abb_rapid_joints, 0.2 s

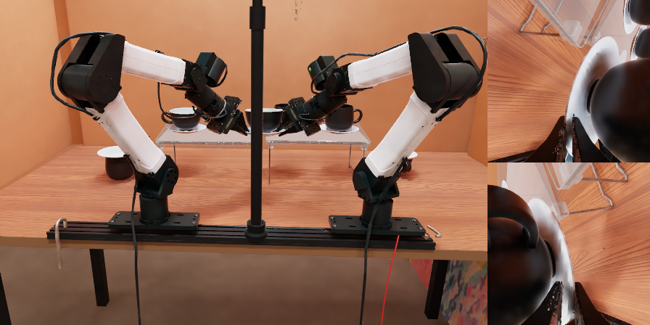R joints 29 57 38 -23 -24 73, 230 -46 200, 42 68 -60, -34 -50 -80, 8. L joints -31 55 40 -27 18 -77, 225 56 201, 45 -63 -64, 41 -49 77, 8. Camera -806 8 443, 95 5 -31, 5 -100 0
T_ROB_R: MoveAbsJ [29.3,56.8,38.4,-22.9,-23.8,72.6], vmax, fine, tool0;
T_ROB_R: g_MoveTo 7.9;
T_ROB_L: MoveAbsJ [-30.8,54.6,39.8,-27.5,18.0,-76.9], vmax, fine, tool0;
T_ROB_L: g_MoveTo 7.6;

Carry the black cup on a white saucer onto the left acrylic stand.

T_ROB_R: MoveAbsJ [34.2,64.8,46.1,-18.2,-18.2,74.2], vmax, fine, tool0;
T_ROB_R: g_MoveTo 0.0;
T_ROB_L: MoveAbsJ [-17.8,54.1,44.6,-30.5,27.2,-65.9], vmax, fine, tool0;
T_ROB_L: g_MoveTo 0.0;
